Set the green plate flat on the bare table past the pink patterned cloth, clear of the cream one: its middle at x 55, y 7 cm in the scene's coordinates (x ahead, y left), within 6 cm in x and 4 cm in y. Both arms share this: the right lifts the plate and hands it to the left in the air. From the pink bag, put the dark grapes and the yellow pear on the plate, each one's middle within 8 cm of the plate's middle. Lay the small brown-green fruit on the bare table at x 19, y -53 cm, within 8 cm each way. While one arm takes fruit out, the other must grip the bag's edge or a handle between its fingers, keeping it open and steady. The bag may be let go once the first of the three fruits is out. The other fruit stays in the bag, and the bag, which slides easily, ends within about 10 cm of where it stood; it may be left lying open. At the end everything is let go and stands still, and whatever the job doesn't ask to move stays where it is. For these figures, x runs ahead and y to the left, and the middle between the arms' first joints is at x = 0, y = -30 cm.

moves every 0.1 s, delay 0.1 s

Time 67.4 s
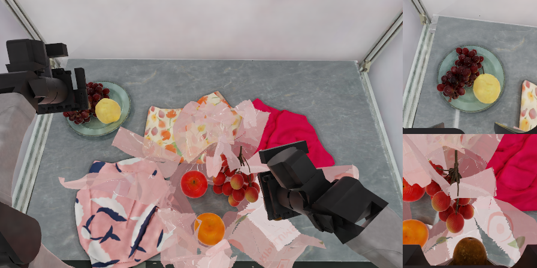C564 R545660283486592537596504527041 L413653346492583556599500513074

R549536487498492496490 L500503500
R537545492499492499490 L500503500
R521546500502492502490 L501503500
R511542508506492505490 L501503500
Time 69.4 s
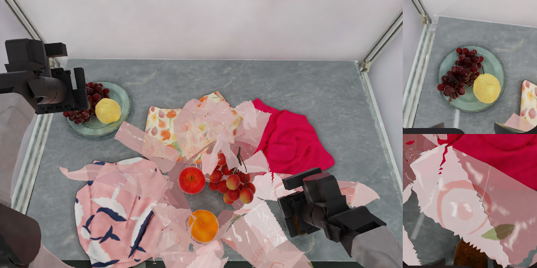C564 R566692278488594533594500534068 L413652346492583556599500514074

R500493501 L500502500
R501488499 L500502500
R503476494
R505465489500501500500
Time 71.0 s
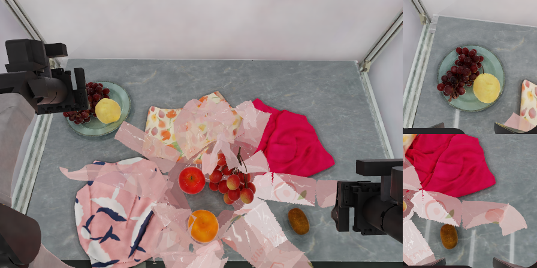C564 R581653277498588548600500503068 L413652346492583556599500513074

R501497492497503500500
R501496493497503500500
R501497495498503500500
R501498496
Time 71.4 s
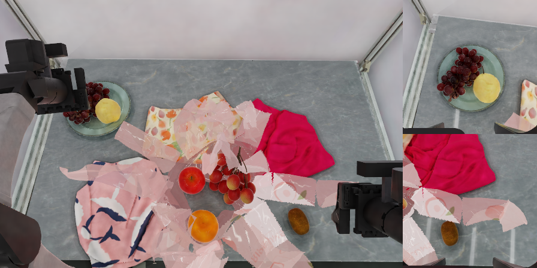C564 R581652275498588547600501502068 L413653346492583555599500513074

R501500498
hold
hold
hold
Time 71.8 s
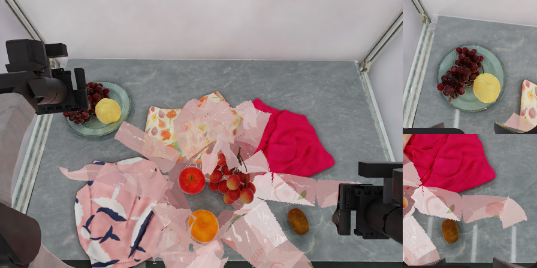C564 R581652274499589545600501500068 L413653346492583555599500513074

hold
hold
hold
hold
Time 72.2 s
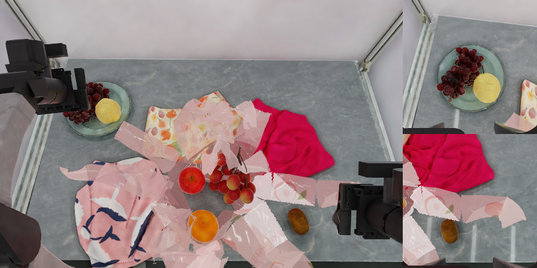C564 R581652274499589545600501500068 L413653346492583555599500513074

hold
hold
hold
hold
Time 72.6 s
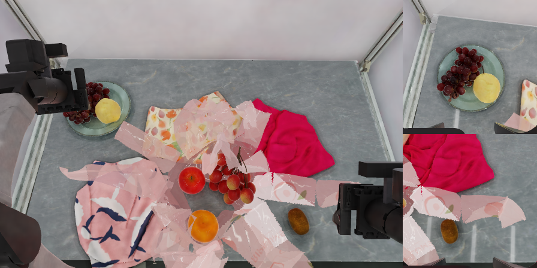C564 R581652274499589545600501500068 L413653346492583555599500513074

hold
hold
hold
hold
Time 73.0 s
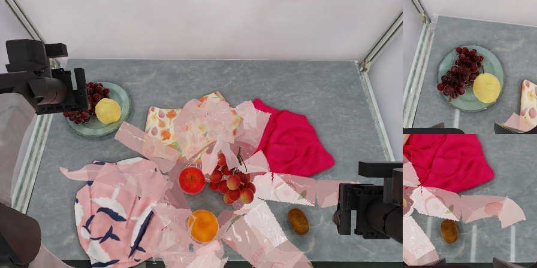C564 R581652274499589545600501500068 L413653346492583555599500513074

done
